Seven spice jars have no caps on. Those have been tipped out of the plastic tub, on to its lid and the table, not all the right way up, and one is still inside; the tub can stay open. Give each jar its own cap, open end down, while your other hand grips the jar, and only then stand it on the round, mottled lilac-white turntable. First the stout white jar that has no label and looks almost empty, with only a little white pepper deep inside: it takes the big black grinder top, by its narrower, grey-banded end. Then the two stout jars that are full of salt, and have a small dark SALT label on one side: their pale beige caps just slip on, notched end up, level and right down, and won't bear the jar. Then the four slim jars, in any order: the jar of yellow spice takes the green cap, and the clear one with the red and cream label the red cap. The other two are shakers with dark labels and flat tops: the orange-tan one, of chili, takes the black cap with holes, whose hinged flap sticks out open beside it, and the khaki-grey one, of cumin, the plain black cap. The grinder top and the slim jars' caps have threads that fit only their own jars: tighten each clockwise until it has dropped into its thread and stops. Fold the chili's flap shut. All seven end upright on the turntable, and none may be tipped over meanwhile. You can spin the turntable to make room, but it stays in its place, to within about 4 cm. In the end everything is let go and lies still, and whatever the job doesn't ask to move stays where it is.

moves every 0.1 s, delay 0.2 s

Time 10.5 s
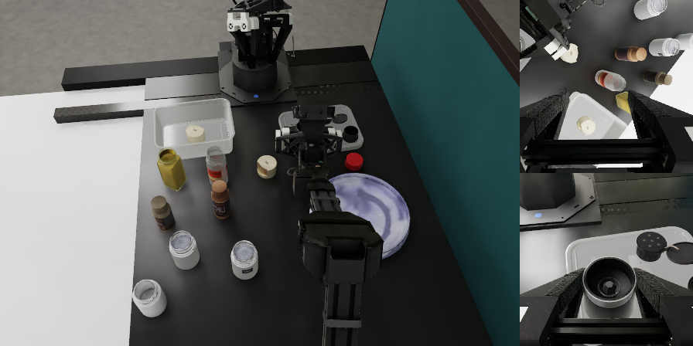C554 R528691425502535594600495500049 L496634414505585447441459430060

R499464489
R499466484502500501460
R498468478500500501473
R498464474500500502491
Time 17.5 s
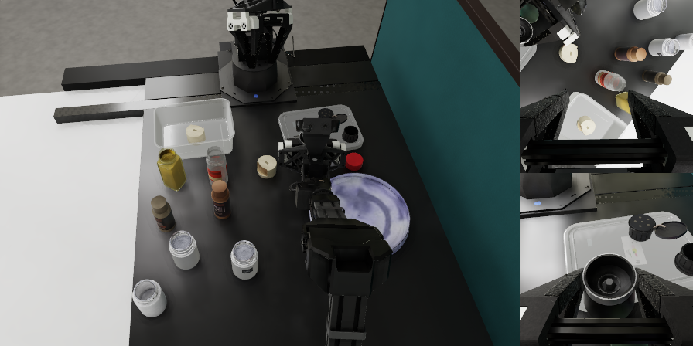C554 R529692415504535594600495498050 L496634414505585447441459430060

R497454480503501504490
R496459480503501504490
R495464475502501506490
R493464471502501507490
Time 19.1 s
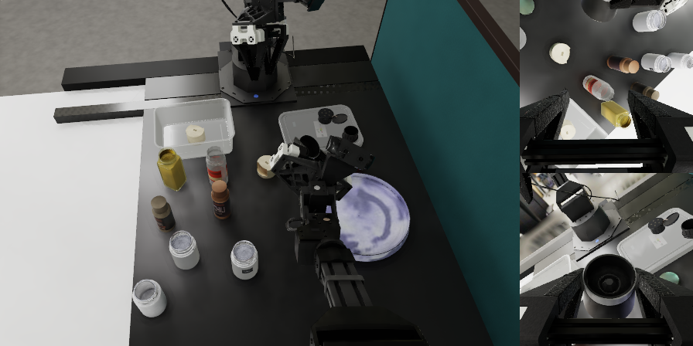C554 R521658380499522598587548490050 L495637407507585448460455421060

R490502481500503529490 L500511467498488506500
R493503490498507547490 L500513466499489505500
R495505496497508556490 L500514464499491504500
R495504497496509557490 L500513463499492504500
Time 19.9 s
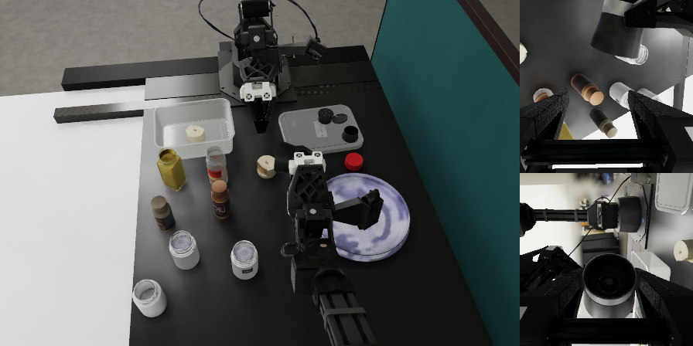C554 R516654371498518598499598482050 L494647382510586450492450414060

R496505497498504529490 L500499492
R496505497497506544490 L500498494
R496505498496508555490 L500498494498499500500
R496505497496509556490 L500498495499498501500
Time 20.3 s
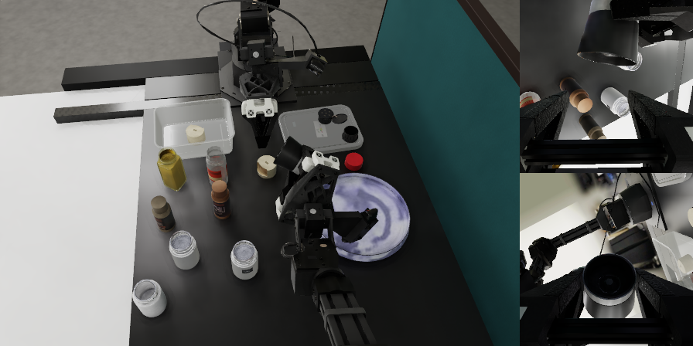C554 R516653372497518598456588482050 L494650377510586450496450413060

R497505498496509557490 L500498494
R497505497496509557490 L500498493499498501500
R497505497497505535490 L500498494
R496505497498501513490 L500497494
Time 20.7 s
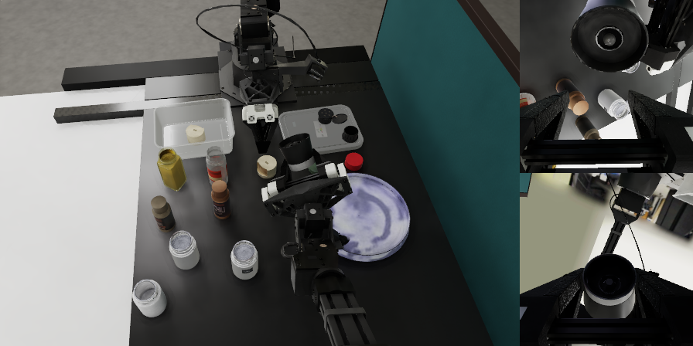C554 R517652372497519598406532491050 L494651374510586450498450413060

R496506498 L500497494498498501500
R497506498 L500497493498498501500
R497506498 L500497493
R496506498 L500497492498498500500
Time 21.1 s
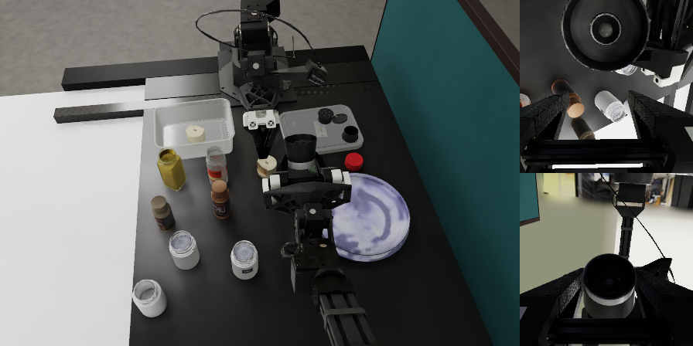C554 R517652372496519598401512494050 L494652372510586451500450413060

R497506498 L500497495
R497505498 L499495498
R499503499 L499494500
R499502499 L500494500
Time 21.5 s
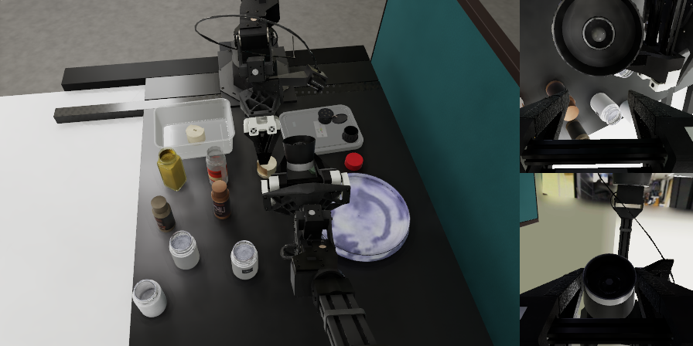C554 R516653371496519598401512493050 L494653370511586450502450413060

L500494500
L500494500
L500494501
L500495501
L500496501
L500497501
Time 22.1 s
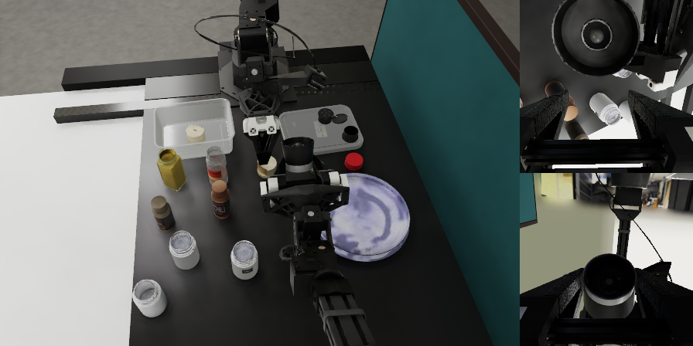C554 R516653371495520598401512493050 L494652369511586450502450414060

L500498501
hold
hold
hold
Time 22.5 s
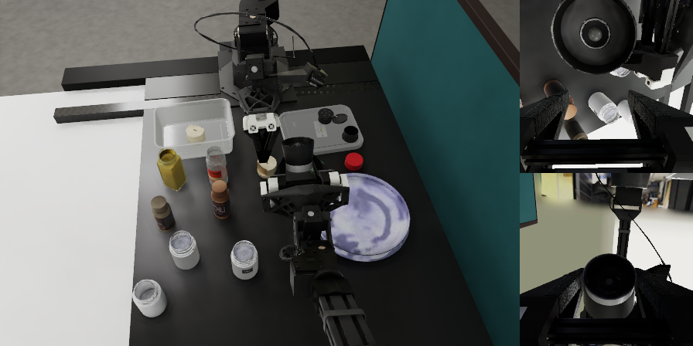C554 R516653371495520598401512493050 L494651369511586449502449414060

hold
L501501500
L502502499501500501500
L505504498
L510506498
L517507498
L521508498
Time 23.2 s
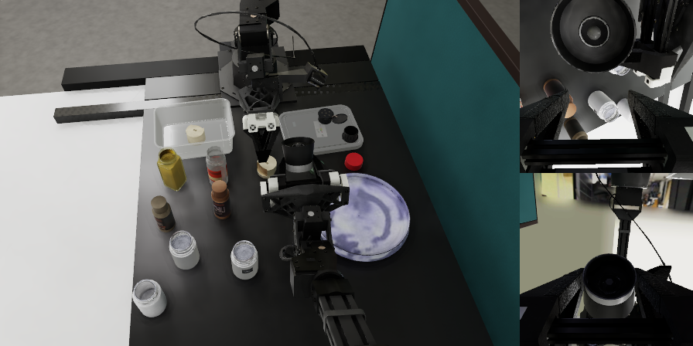C554 R516653371495520598401512493050 L494651369510585449502449414060

L524507499
L526506500
L526505500
L525505500
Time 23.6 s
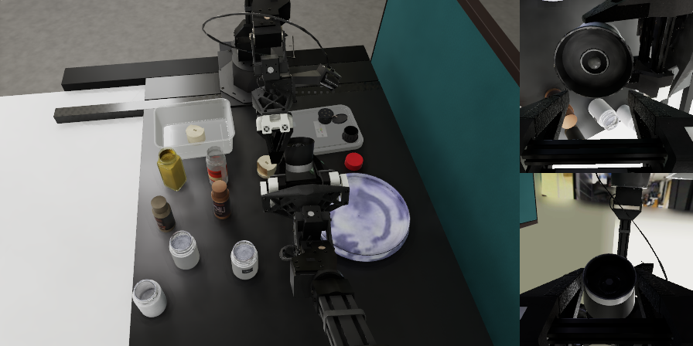C554 R516653371495520598401512493050 L501652369510585449502449414060

L520505498
L516505498
L510506498
L507505498
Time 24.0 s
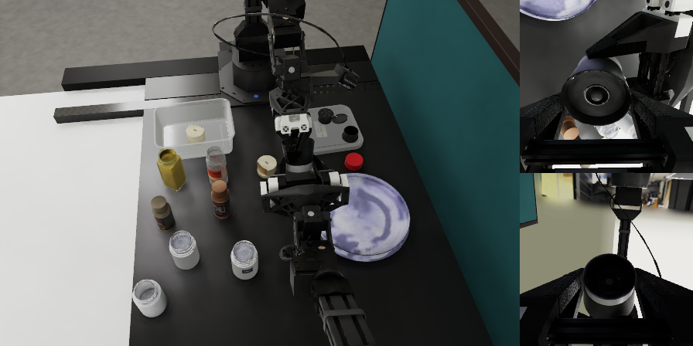C554 R516653371495520598401512493050 L508652370510586449502449414060

L505505498
L504505499
L503504499
L503504499
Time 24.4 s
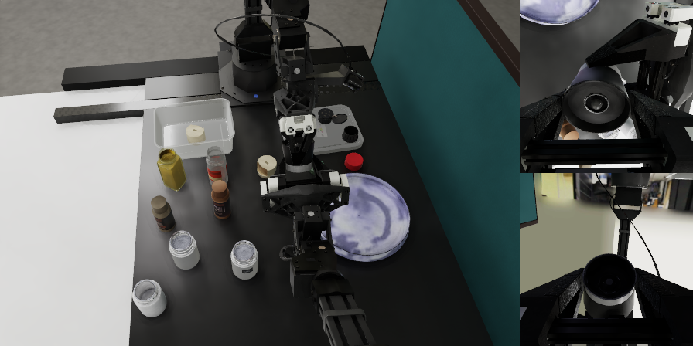C554 R516653371495520598401512493050 L509652369510586449502449414060

L503504499
L503503499
L502502499500500500460
L501501499499500500460
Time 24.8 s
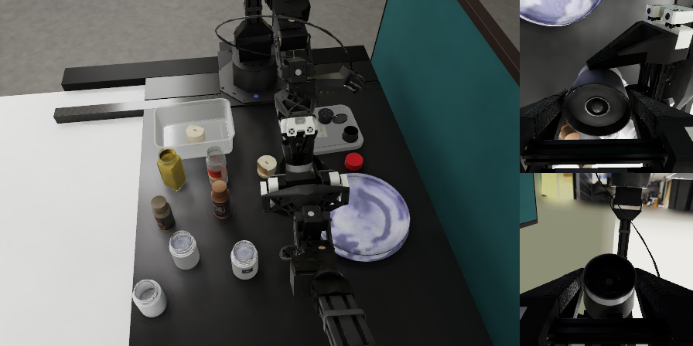C554 R516653371495520598401512493050 L510653369510586450502449414060

L500500499499500500460
L500500500500500500460
L500501500500500500460
hold
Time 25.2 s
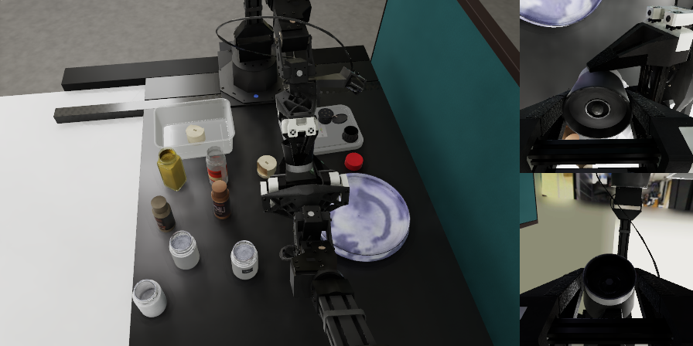C554 R516653371495520598401512493050 L510653369510586450503449414053

hold
R501500500500500500514
R500500500500500500510
R500499495500500500508
R501498489 L500501502
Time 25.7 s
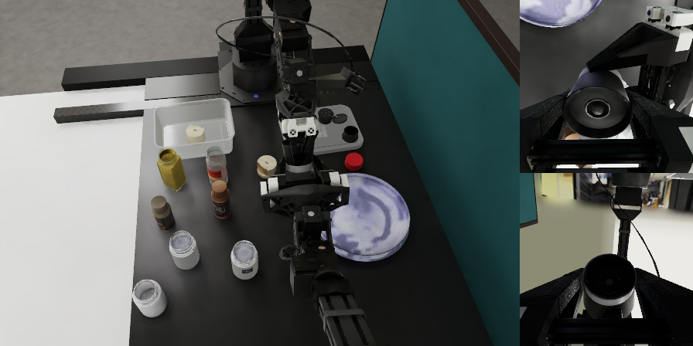C554 R516653371495520598401512493054 L510653369510585449502449414053

R501496478 L500501502
R502493469 L500501502
R502493464
R502495463
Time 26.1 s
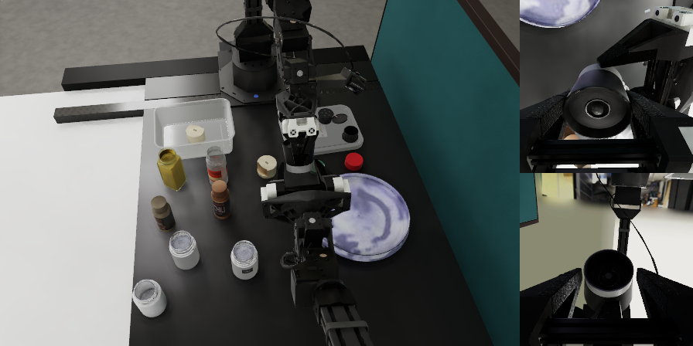C554 R516652366495520598401512493058 L510653369510585449503449414053

R501496470
R501499477
R500502487500496477500
R499503494501492454500
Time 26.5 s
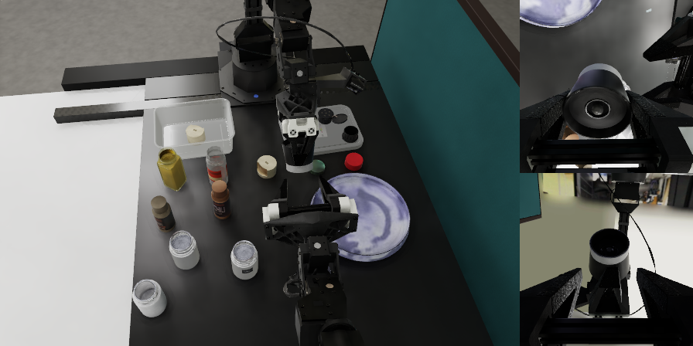C554 R517649355495519598401512493058 L510653369510586450503449414053

R499504498502490441500
R499504498502490439500
R498504498502489439500
R498504499502489439500
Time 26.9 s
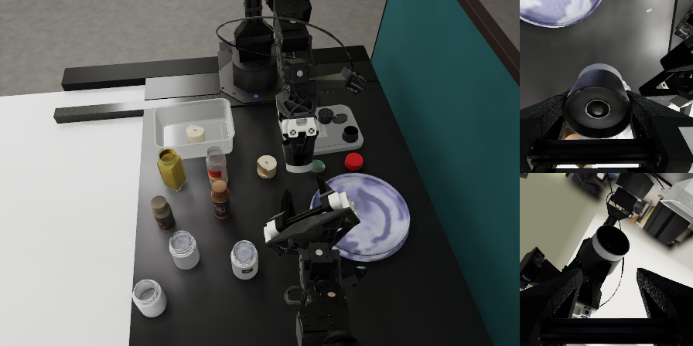C554 R516650353496519598425564485058 L510653369510586450503449414053

R499503499502489439500
R499503499502489439500
R499503499502489439500
R499503499502489438500
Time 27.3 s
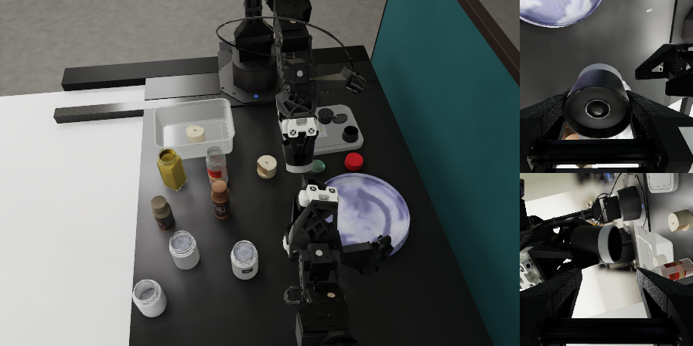C554 R516651352497518598497598482058 L510653369510586450503449414053

R495505497502491460500
R491506494501494482500
R483510489501493490500
R477513484501491489500
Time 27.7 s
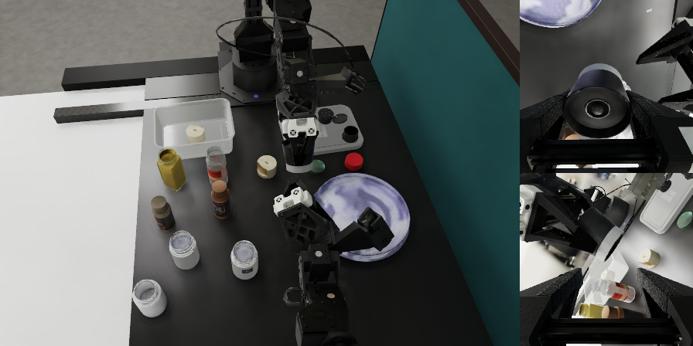C554 R517653352497518598556582487058 L510653369510586450503449414053

R472515480501489487500
R469516477502487486500
R468518477503487486500
R468518476504486486500
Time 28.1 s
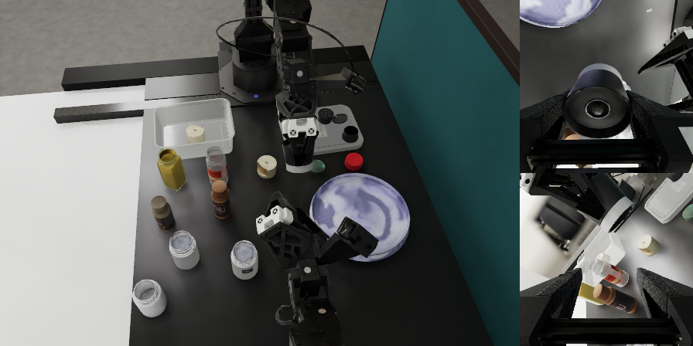C554 R509657346488517598569572496058 L510653369510586450503449414053

R468518476504486486500
R468519476504486486500
R467520476504485486500
R468520476504485487500
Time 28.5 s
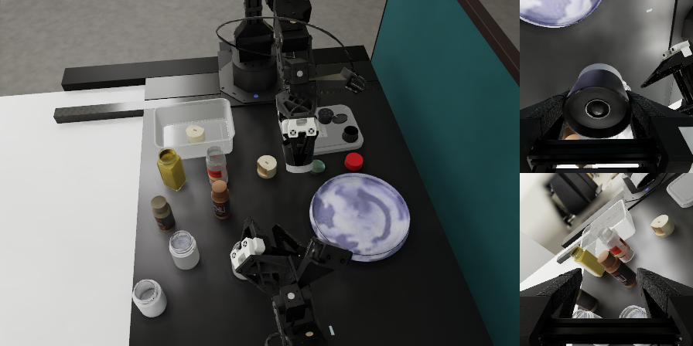C554 R497662338474514595580559513058 L510653369510586450503449414053

R469520476505485487500
R469521475506485487500
R469520475506485487500
R469520475507485487500
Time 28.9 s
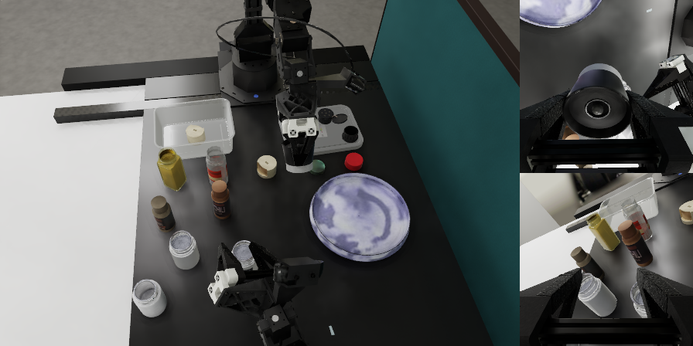C554 R486667330459513590584543532058 L510653369510586450503449414053

R469520475507485487500
R469520475508485488500
R470520475508485489500 L499503501502499501490
R470520474508485489500 L498504502504498502490
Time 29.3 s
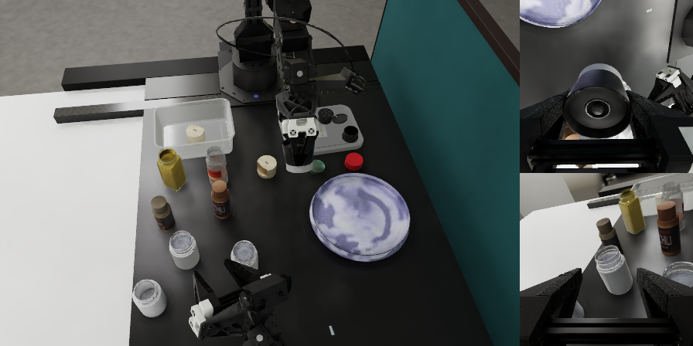C554 R474672322444512582582525552058 L510653369510586450503449414053

R471521474508485489500 L496510504509496504490
R471520475509486490500 L494514505513496505490
R482513483506491494500 L495510504510497503490
R485511490504494496500 L493512505513496504490
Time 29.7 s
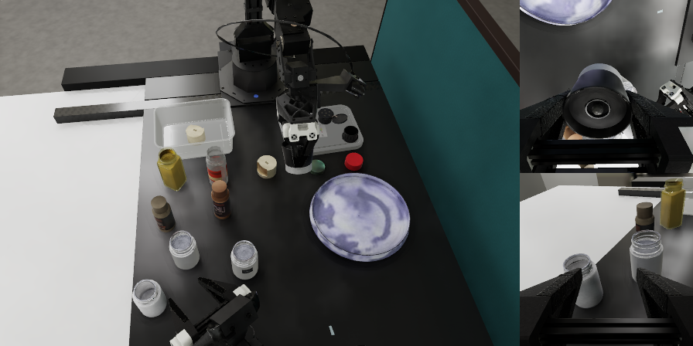C554 R463678314431511572573508568058 L510656370509590457506456410053

R484511495504495496500 L492516507516495505490
R488509497503496497500 L493513505512496504490
R492506498502497498500 L495508503508497502490
R494505499 L496505503506498501490
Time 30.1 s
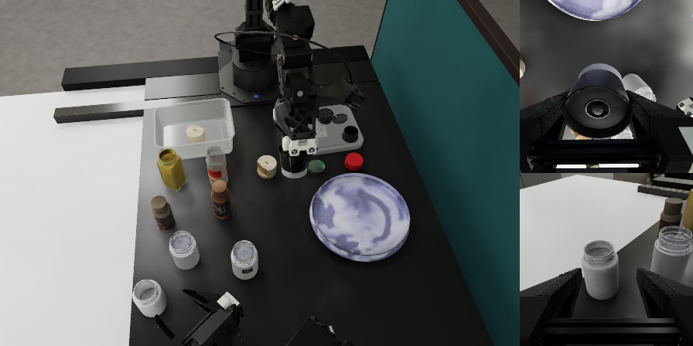C554 R457682310426511566566499575058 L508660372506596472513472405053

R494505499501499499500 L496506503507498501490
R494505499 L496506503507497502490
R495505501501499499500 L495506504507497502490
R495505501 L495505503507497502490
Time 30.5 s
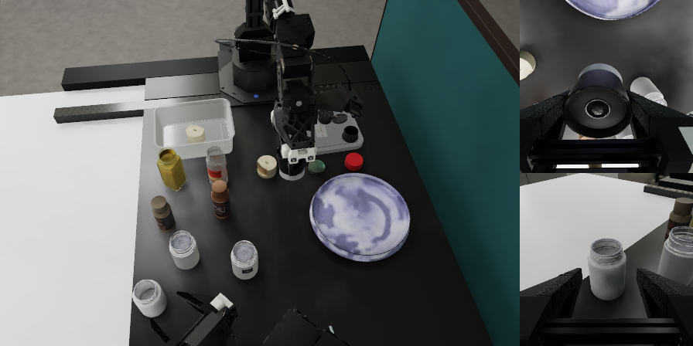C554 R455684310424511565565496576058 L507662373504598481515480403053

R495505502 L495506503507497502490
R494505502 L495505503507497501490
R494505503500499500500 L495506504508497501490
R494505503 L494506504508497501490
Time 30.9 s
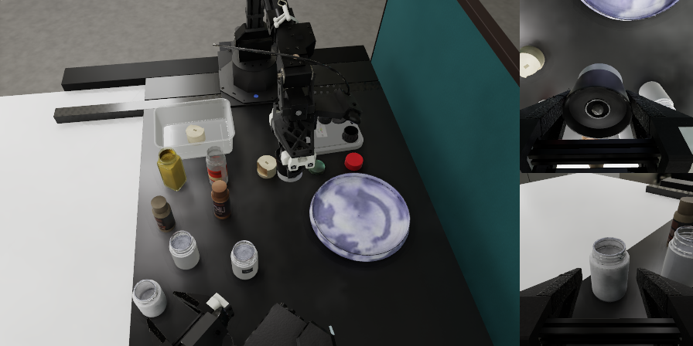C554 R453685310424511564564495577058 L507665373503599489519489402053

R496504502 L495504503505498501490
R497504503 L496502502503499501490
R497505504 L497501502503498501490
R498504503 L498500501
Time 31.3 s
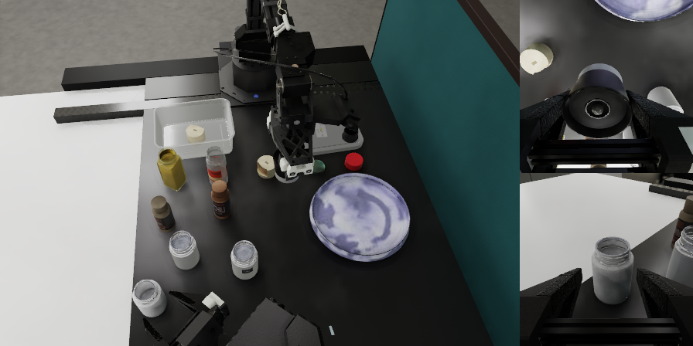C554 R451686311423511563563495577058 L506667374502600497521497402053

R499502502 L498500501
L498499501
L498499501
L497499501
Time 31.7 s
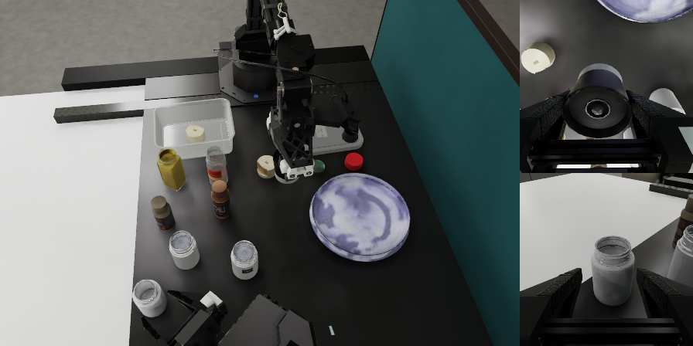C554 R450687312423511563563495577058 L506667374501600499521499402053

L498499501
L498499501
hold
hold
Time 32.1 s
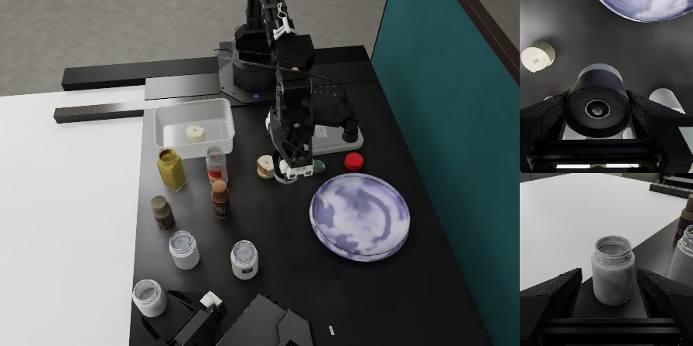C554 R450688312423511563563495577058 L505667374501600499522499403053

hold
R499502502
R496505505
R491510511
R486512516
R483510518
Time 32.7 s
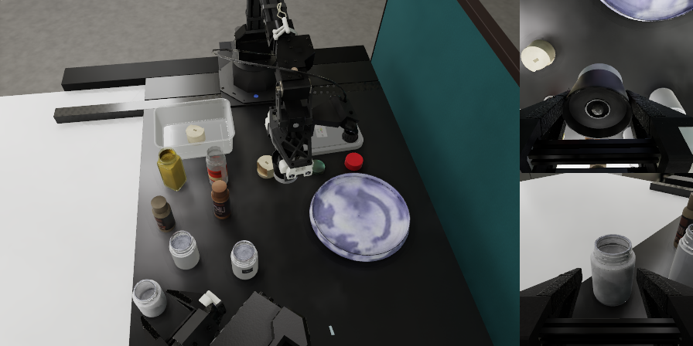C554 R449689313423511563563495577058 L505667374501600499522499403053

R481509518
R485505514
R489503510
R494501506
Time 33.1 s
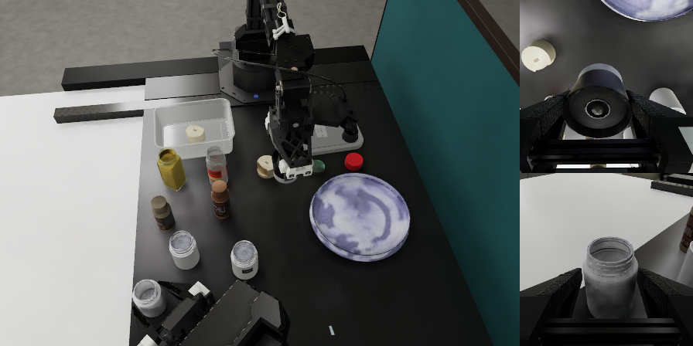C554 R443693318423511563563495577058 L505667374501600499523499403053

R498500503
hold
hold
hold
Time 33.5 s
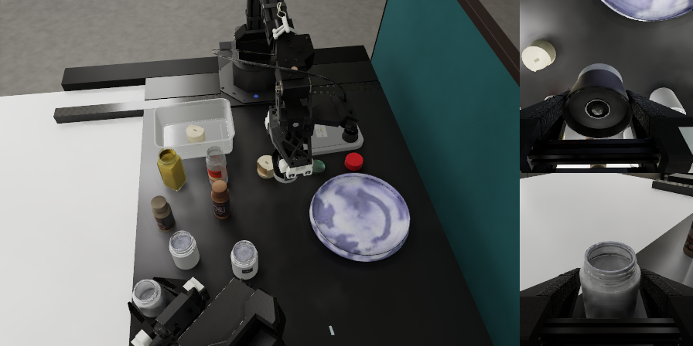C554 R441693320423511563563495577058 L505667374501600499523499403053

hold
R500499501500500499460
R500499501501500500460
R500498500501500500460
R500498500501500500460
R500498500501500500460
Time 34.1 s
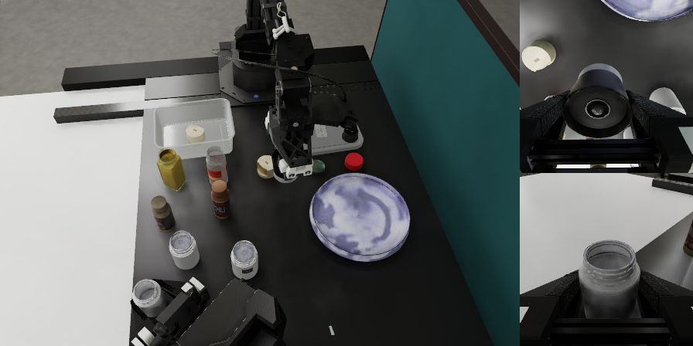C554 R441694320423512563563495577048 L505667374501600499523499403053

R500498500
R500498500
R501492500
R502486499
R509482494
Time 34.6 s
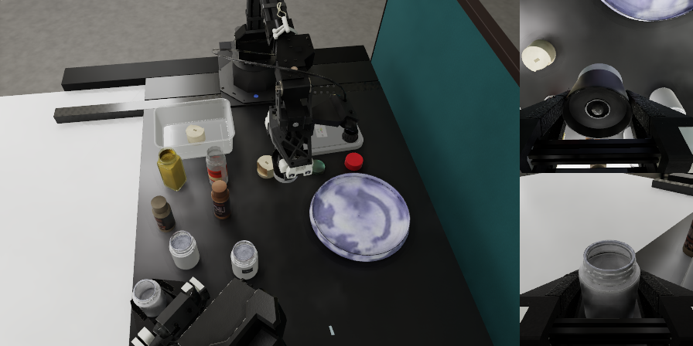C554 R441693320423511563563494577048 L505667374501600499523499403053

R516482489
R525487483
R531492480499501500490
R535495478
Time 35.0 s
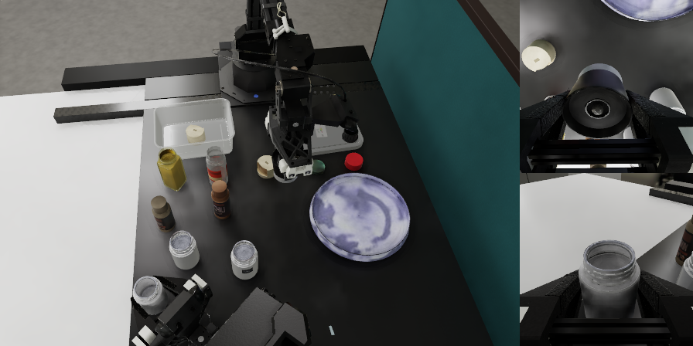C554 R444687319423510563563494577048 L505667374501600499523499403053

R536496477499502500490
R537496479
R537498479499503499490
R538499488499505499490
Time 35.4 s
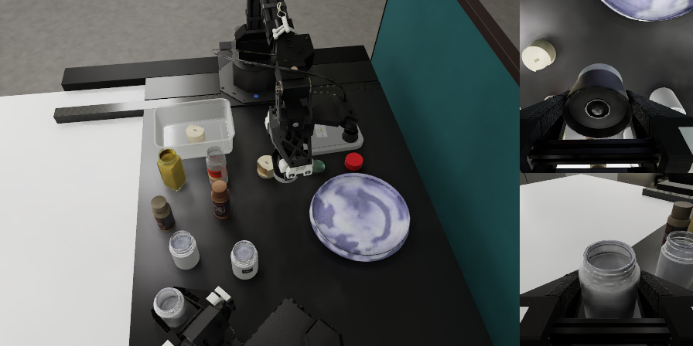C554 R455684312425510565565494576048 L505667374501600499523499403053

R538501494499507499490
R541502504499510499490
R541503509499511499490
R541504511498512499490
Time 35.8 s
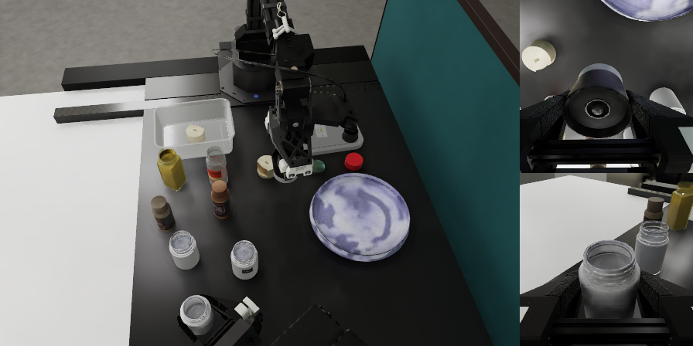C554 R468682310429509570570494571048 L505667374501600499523499403053

R540505511498513499490
R539505511498513499490
R538506510497513499490
R539506510497513500490
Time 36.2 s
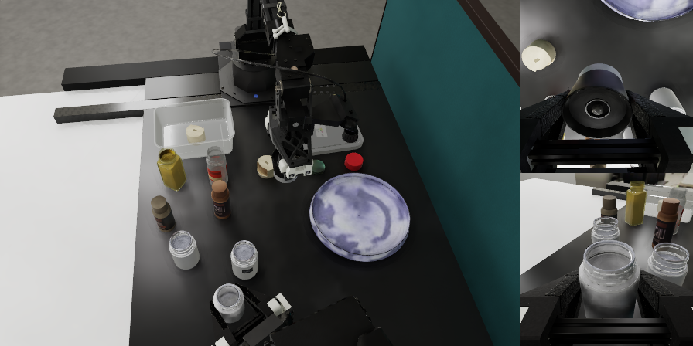C554 R483681315442508581581494559048 L505667374501600499523499403052

R539506510497513500490
R539506510497513500490 L500500495
R538507510496513500490 L502501491
R533507513497512500490 L504502479
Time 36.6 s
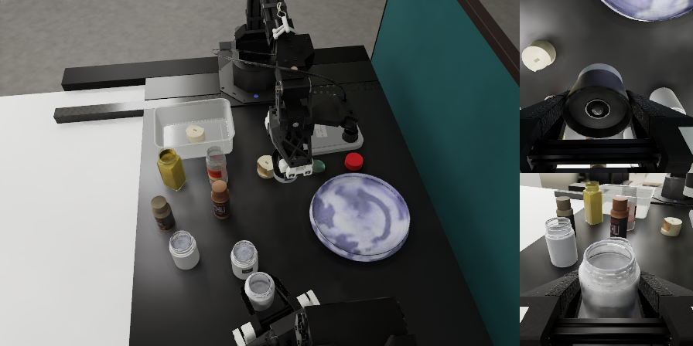C554 R498681321457508590590494543048 L505667375501600499523499403052

R531505516498511500490 L504504469
R522506523498508500490 L505505463
R517509528498507501490 L506505459
R508510534498504501490 L505505458
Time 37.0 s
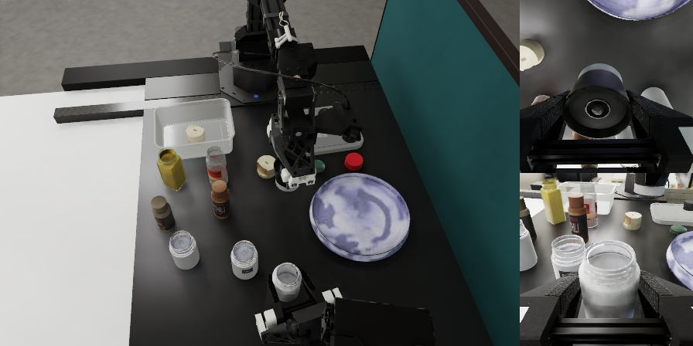C554 R511682326472509595596493529048 L506667368501600499522499403052

R503512537498502501490 L505505458
R499512538 L503505469
R499511535498500501490 L502504481
R499510526 L501502489
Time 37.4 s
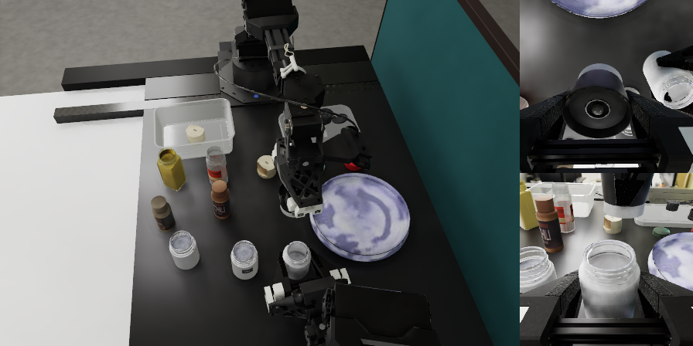C554 R515684339478509597597493523048 L508669354501600500522500403052

R497509519 L500501491
R497509515 L500503491
R496509511498500502490 L500504491
R496508508 L500504491
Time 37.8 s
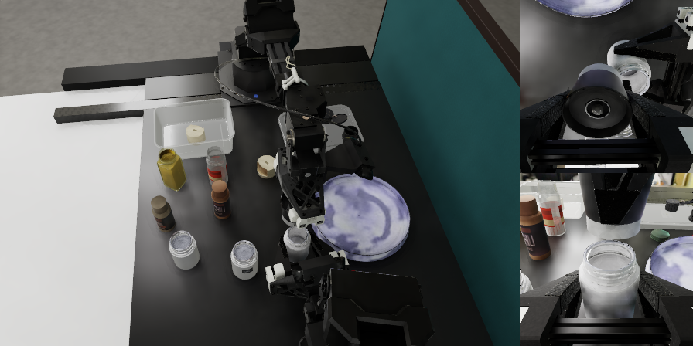C554 R516686348479510597597493522048 L509670350501600500522500402052

R496508507 L500505493
R497508508 L499506495
R497509506 L499507496
R497510505 L500508497
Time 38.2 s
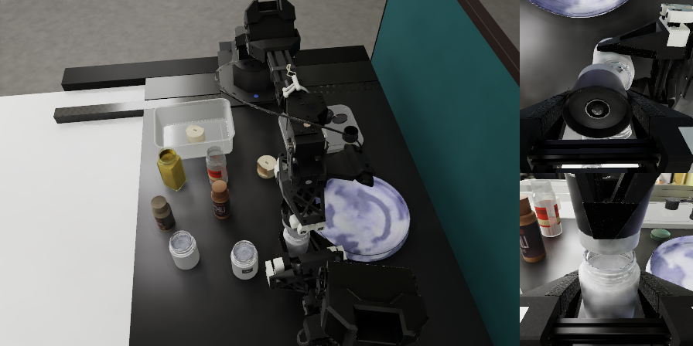C554 R516688351479510597597494521048 L509671349501600500522500402052

R497511503 L500510498
R496510503 L499512499
R496511502 L499510499
R496510501 L499507500
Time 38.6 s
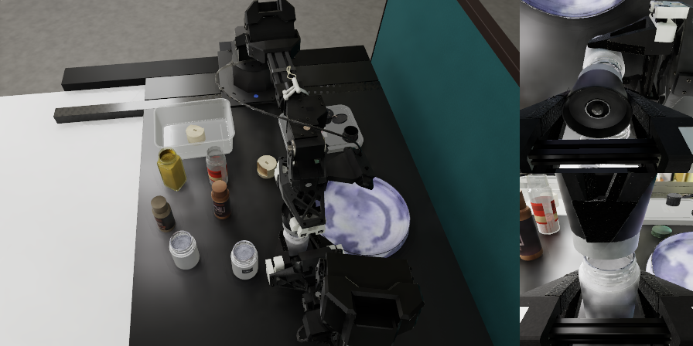C554 R516691352479511597598495521048 L509673348501600499522499403052

R496508500 L499506500
R496504500 L499504500
R496503500 L499503499
R496503500 L499503500
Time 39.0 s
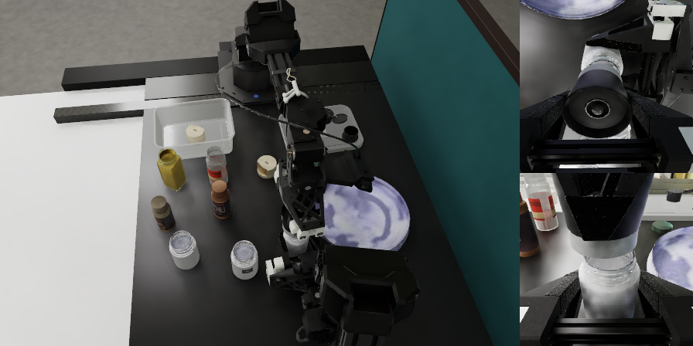C554 R516693353479511597598495521048 L509675348501600499522499403052

R496503500 L499503499
R496503500 L500503500
R497501500 L499502500
R497501499
hold
